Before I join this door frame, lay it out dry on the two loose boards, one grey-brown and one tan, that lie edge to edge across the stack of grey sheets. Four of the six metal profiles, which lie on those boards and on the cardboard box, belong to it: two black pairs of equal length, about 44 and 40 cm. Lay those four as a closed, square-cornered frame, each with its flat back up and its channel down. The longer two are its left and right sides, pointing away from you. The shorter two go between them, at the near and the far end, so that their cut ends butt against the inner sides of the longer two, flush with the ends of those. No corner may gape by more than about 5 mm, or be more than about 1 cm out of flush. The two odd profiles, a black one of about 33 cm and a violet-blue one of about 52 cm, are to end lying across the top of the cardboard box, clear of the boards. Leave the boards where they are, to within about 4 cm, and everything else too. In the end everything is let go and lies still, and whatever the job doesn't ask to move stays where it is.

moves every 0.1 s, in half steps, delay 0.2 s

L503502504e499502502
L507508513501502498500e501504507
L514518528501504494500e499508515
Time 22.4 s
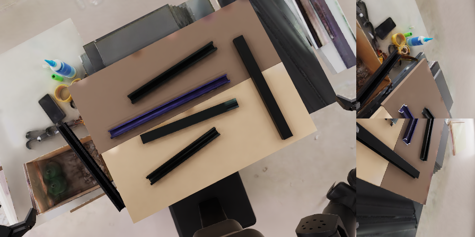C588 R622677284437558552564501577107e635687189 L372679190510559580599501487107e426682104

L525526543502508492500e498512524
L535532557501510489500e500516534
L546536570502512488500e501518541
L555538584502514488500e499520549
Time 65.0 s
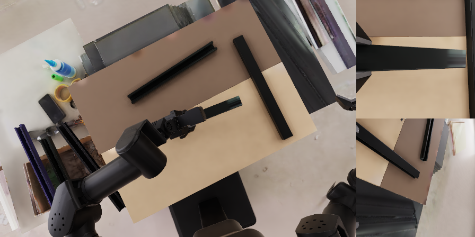C588 R622677284437558552564501577107e635687189 L509707253546587518537500407037e431656187

hold
L507498499e503498504
L521498495503504499490e504494505
L538496489505506498490e507492508
L555496477506508497490e508488511
L572496468506510494490e510484515
L578496460506510492490e512480516
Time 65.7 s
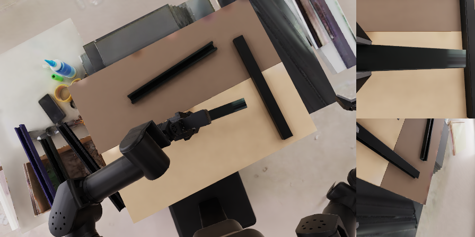C588 R622677284437558552564501577107e635687189 L518707250549585519533501406037e432654188

L583496451508510493490e514478517
L580496443506508494490e516476520
L576498434503504495490e518474521
L565500433500500496490e519472519
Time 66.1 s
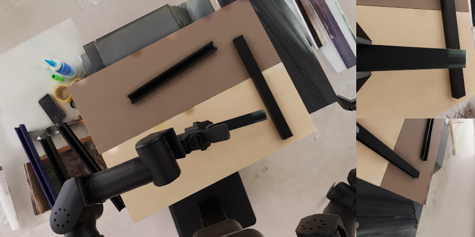C588 R622677284437558552564501577107e635687189 L532706240554582519528503404037e434651191

L555504432498498499490e519472519
L540506433498494504490e520472518
L528510435497492505490e518474517
L514514440494492506490e516474513
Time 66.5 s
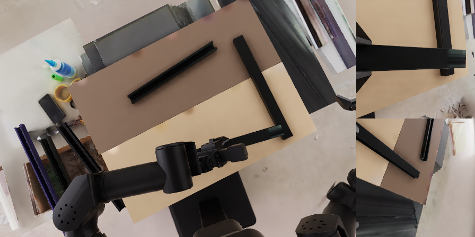C588 R622677284437558552564501577107e635687189 L544707226555581519532501405037e438646195

L502516449494490511490e514476512
L495514459496490512490e515480510
L493512467497492510490e511482508
L491510475498492508490e508486506
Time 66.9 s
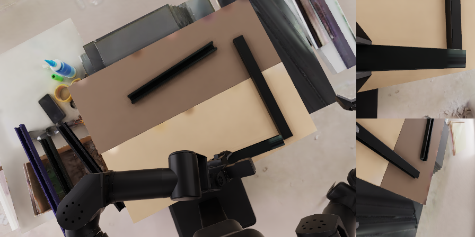C588 R622677284437558552564501577107e635687189 L545709215548585520539499408037e441642197

L493506487499496506490e505492503
L497502496e504496502
hold
hold
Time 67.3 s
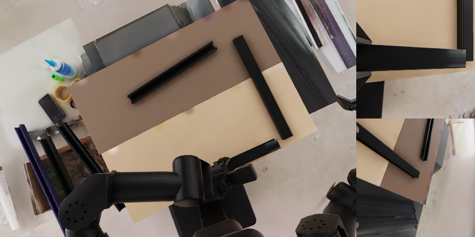C588 R622677284437558552564501577107e635687189 L544711211544587520541500409037e442640198

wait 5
L498510499501498498490
L499518497
L499522493499500497490
L500516496
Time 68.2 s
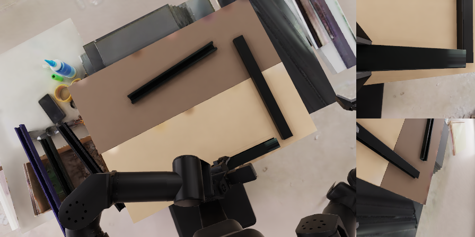C588 R622677284437558552564501577107e635687189 L544713212544587521542501409037e442641198

L500514496
L502514496
L502514496e496522495
L501512498e497522494
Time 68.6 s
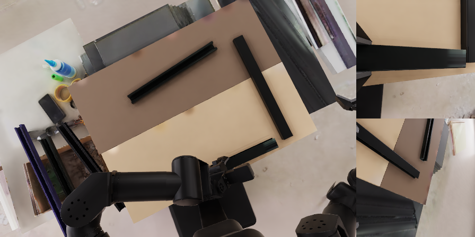C588 R622677284437558552564501577107e635687189 L544715212545587521542501409037e441644197

L501510498
L500510500
L498510499
L499512497
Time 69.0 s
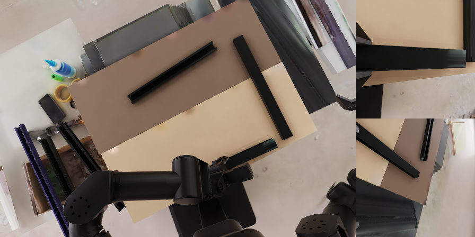C588 R622677284437558552564501577107e635687189 L544718212545587521542500409037e442647197

L501512498
L501510498
L501510498
L501510498
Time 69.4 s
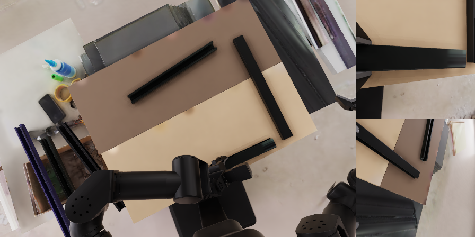C588 R622677284437558552564501577107e635687189 L544719212545587521542500409037e442648197

L501510498
L501510498e497520494
L501508498e497518494
L502504496
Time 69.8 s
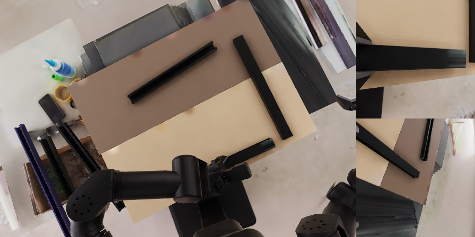C588 R622677284437558552564501577107e635687189 L544721212545587521542501409037e442649196

hold
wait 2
L500500500501500498527
L499500502501500498527
L501500498500500500524
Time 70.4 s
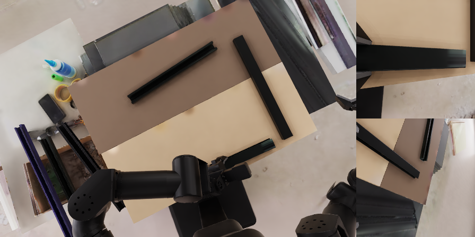C588 R622677284437558552564501577107e635687189 L544722212545587521542500409038e442651196

L501498498500500500507
hold
hold
hold
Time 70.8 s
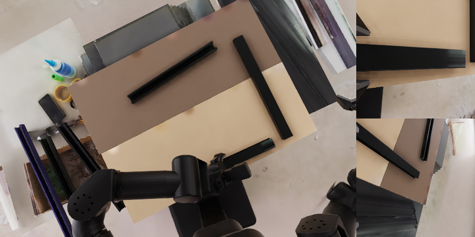C588 R622677284437558552564501577107e635687189 L544721211546586521542500409062e441650196

hold
L500488500
L500476500
L499470502
L498470504
L498480504
L498480504
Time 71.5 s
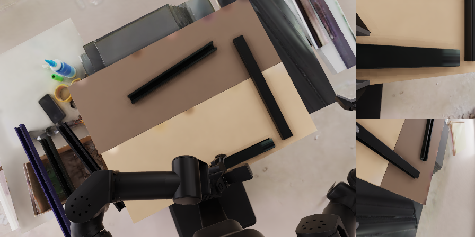C588 R622677284437558552564501577107e635687189 L544717211546586521542499409062e441648196

L497476501
L499468502
L498468504
L498480504
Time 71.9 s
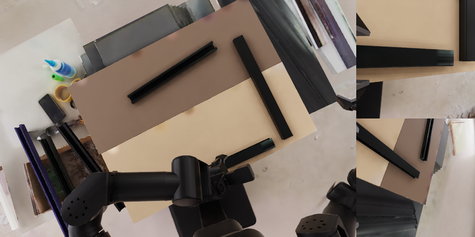C588 R622677284437558552564501577107e635687189 L544712211546586521542499409062e441645197

L498492504
hold
hold
hold
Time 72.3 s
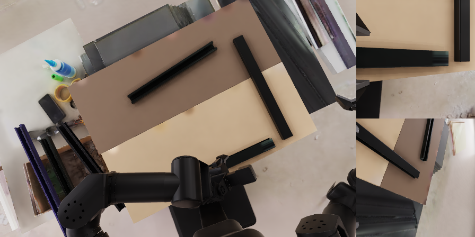C588 R622677284437558552564501577107e635687189 L544709211546586521542500409062e441643197

L500502504e500500500
L501502519499498497500e500500500
L505504541500494496500e502500501
L505506562500492496500e504498502
L505508580499492493500e507498504
L501508596500490491500e507498504
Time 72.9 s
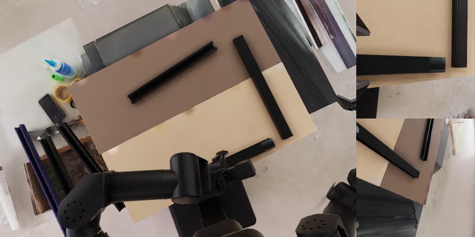C588 R622677284437558552564501577107e635687189 L545710221548585522545498411062e441643197

L491510611500490491500e507498504
L483510620502490492500e509496505
L471508630504490493500e511496506
L461506631503492495500e512496507
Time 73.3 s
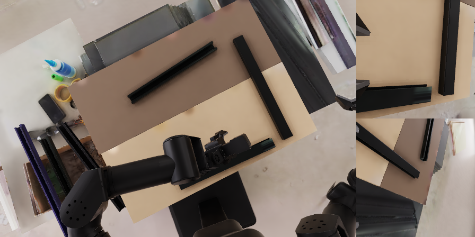C588 R622677284437558552564501577107e635687189 L544711240552582526549496413062e442643198

L445506632505492496500e512496507
L434504628505492498500e511496506
L420504620504494502500e512496507
L411502611e512496507
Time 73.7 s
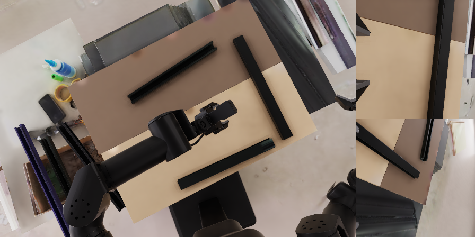C588 R622677284437558552564501577107e635687189 L534712266553579530552497415062e444642199

L401500599503496504500e511496506
L395500586501496507500e511496506
L396498571498498508500e512496507
L396496558497498510500e511496506
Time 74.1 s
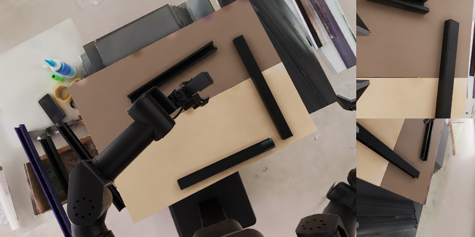C588 R622677284437558552564501577107e635687189 L514712285551580531553499415062e446641200

L399496544497498510500e509498505
L411496531495498509500e507498504
L421496521495498509500e507498504
L437496516496498507500e505498503
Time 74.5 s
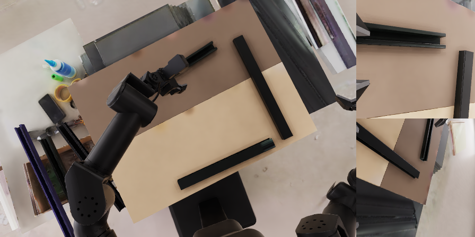C588 R622677284437558552564501577107e635687189 L494712294545584529554500416062e448640201

L454496509e505498503
L472498505498500504500e504498502
L487500502e504500502
hold
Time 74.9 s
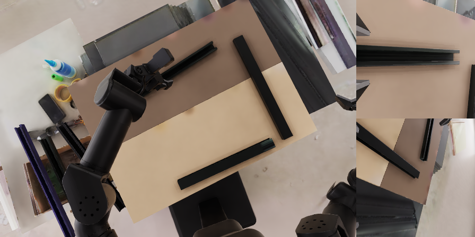C588 R622677284437558552564501577107e635687189 L484711296542587527554500416062e449640201

hold
hold
hold
R500500500500500500468 L501510498
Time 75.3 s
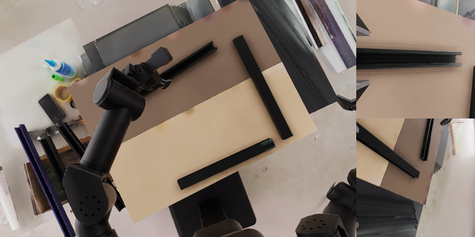C588 R622677284437558552564501577107e635687189 L484711297541587527554501416062e449640201

R500500500500500500468 L501518498
R500500500500500500475 L500520500
R500500500500500500493e523482483 L500520500
Re529478479 L500518500
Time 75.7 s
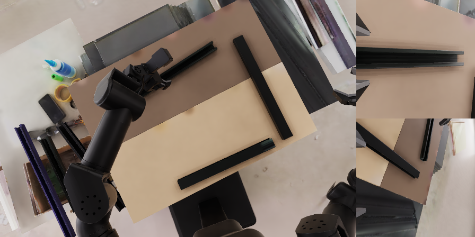C588 R622677284437558552564501577076e635686188 L484713297542587527554500416062e449641201

R506502497 L500516500
L500514500
L500514500
Re523480483 L500514500
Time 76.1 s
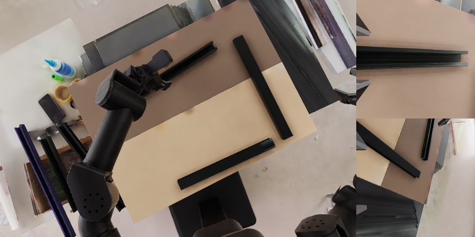C588 R623677283437558552564501577075e639684186 L484716296542587527554500416062e450643201

Re524478481 L500512500
R504502497 L499510502
L499510502
L500510500
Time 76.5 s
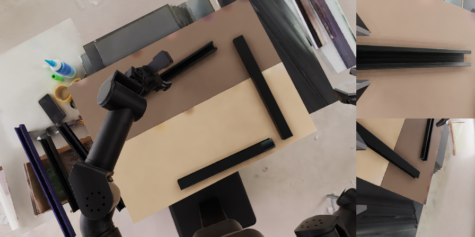C588 R623677284437558552564501577075e640683185 L484718297542587527554500416062e451644201

L501510498
Re515486490 L500510500
Re515486490 L500510500
L500510500
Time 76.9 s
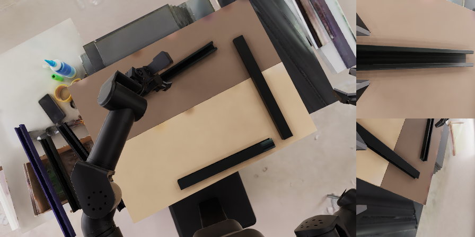C588 R622677284437557552564501577075e641682184 L484720296542587527554500416062e451645201

L500510500
L500510500
L500508500
L499504502
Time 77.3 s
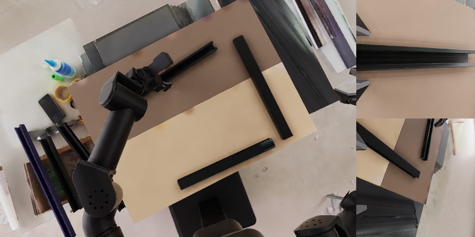C588 R622677283437558552564501577075e642681183 L484721296542587527554500416062e452646201

Le499510497
Le499510497
L504500497
hold
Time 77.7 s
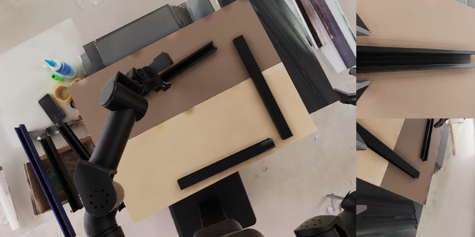C588 R622677284437558552564501577075e642681183 L484722297541587527554501416062e452647201

hold
hold
hold
hold
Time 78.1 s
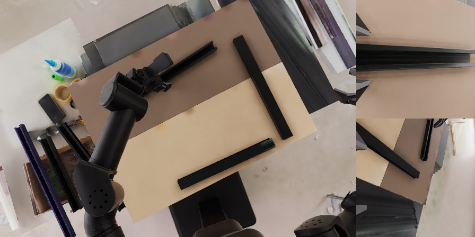C588 R622677284437558552564501577075e642681183 L484722296541587527554500416062e452648201

hold
hold
L500502500498498499460
L500502500498498499460
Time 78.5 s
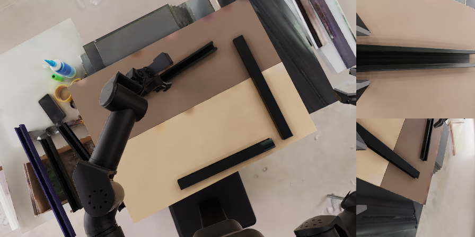C588 R622677284437558552564501577075e642681183 L484722296541587527554500416062e452648201

L502500501500500500460
L503500499500500500465
L502500501500500500464
L500500500500500500464
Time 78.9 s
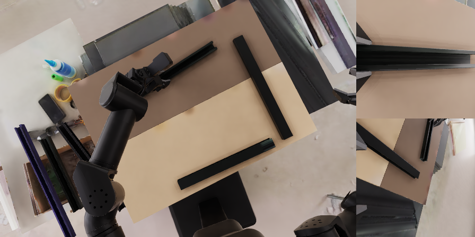C588 R622677284437558552564501577075e642681183 L484722296542587527554500416037e452648201

L500488500
L500476500
L499466502
L498462504
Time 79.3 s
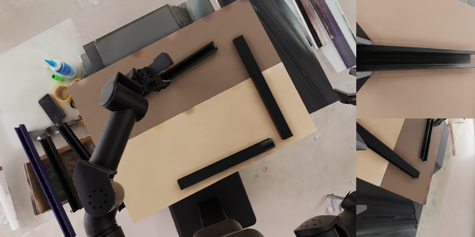C588 R622677284437558552564501577075e642681183 L484721296541587526554499416037e451647201

L501464503
L501464503
L501468503
L498468504
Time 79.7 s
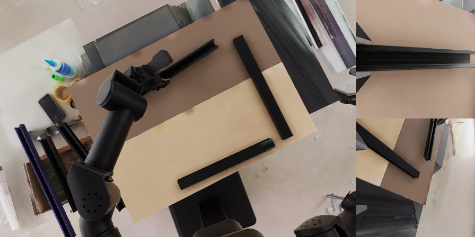C588 R622677284437558552564501577075e642681183 L484715296541587526555500416037e450643201

L499466502
L499464502
L501464503
L501464503
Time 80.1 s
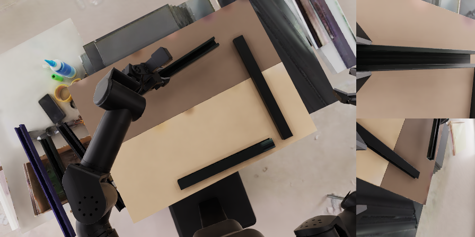C588 R622677284437558552564501577075e642681183 L484709296541587526555500416037e449640201

L501464503
L499468502
L499480502
L499490502
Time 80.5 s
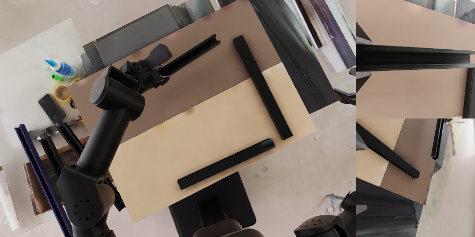C588 R622677284437558552564501577075e642681183 L484703296541587527554500416037e448638201

L500496500
hold
hold
L502496501
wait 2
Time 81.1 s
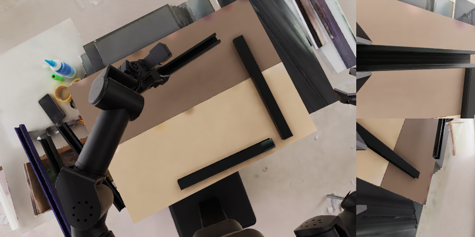C588 R622677284437558552564501577075e642681183 L484702296541587527554500416037e447637201

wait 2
L504502500501500498490e496502498
L521504495500500491490e493508496
L542508489501500480490e488518493
L563510484502500471490e482528491
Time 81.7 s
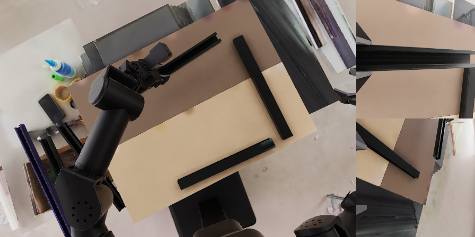C588 R622677284437558552564501577075e642681183 L485702296543586527555499416037e447638200

L576508477499500463490e480538487
L588498472499498456490e475544482
L593484470500494450490e471550478
L589468470501490444490e468554471
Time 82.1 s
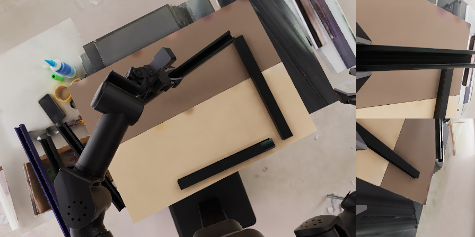C588 R622677284437558552564501577075e642681183 L501702293563572528554486417037e443644198

L577452471498484440490e464558465
L561438471495480438490e465562459
L541422474491478436490e466562454
L517414477488474437490e467562448
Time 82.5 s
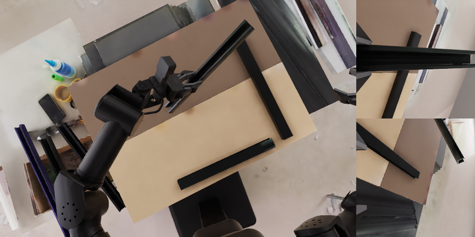C588 R622677284437558552564501577075e642681183 L517691287584541537552462423037e436654191

L493412480485470440490e465560443
L472414480481470442490e468556437
L452422479477470445490e470552434
L439434479476472448490e470548429
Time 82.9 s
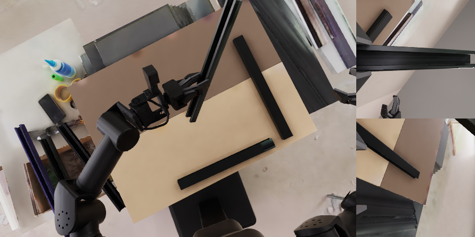C588 R622677284437558552564501577075e642681183 L517672284585508552543434439037e429665180

L432448475473474454490e473542429
L429460471470476459490e474536429
L432470466468480462490e477530429
L439482461470484468490e480524432
